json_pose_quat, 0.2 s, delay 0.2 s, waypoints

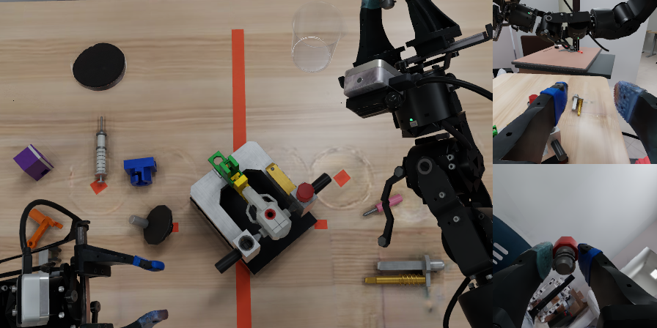R 467 -153 338, 88 29 36, -8 -68 73, 21. L 184 79 235, 8 -97 22, -100 -8 0, 39. Camera 129 -4 816, 30 -1 -95, -4 -100 0
{"right": {"position": [0.467, -0.153, 0.338], "rotation": [0.238, 0.462, 0.325, 0.790], "gripper": 0.021}, "left": {"position": [0.184, 0.079, 0.235], "rotation": [0.530, 0.458, -0.423, 0.575], "gripper": 0.039}}

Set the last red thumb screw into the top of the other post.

{"right": {"position": [0.424, -0.109, 0.345], "rotation": [0.202, 0.344, 0.418, 0.816], "gripper": 0.000}, "left": {"position": [0.185, 0.082, 0.235], "rotation": [0.531, 0.458, -0.419, 0.577]}}
